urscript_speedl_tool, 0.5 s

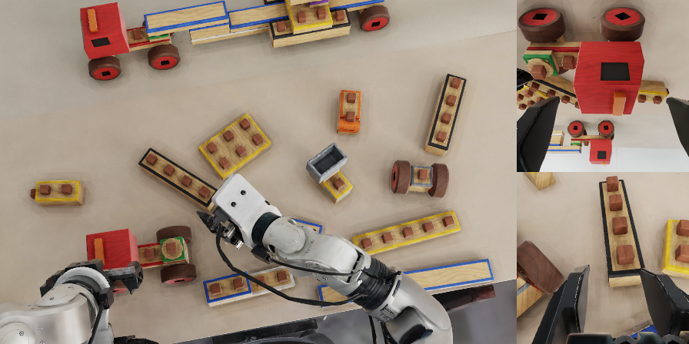R -67 884 243, -69 55 47, 59 5 81, 39. L -196 787 127, -2 92 39, -99 3 -12, 80. Camera 929, 0 95 32, 100 0 0

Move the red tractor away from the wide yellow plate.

speedl(in_tool([0.002, 0.000, 0.001, 0.01, 0.02, 0.00]), a=5) # right
rq_move(136) # right
speedl(in_tool([0.000, 0.000, 0.000, 0.00, 0.00, 0.00]), a=5) # left
rq_move(3) # left
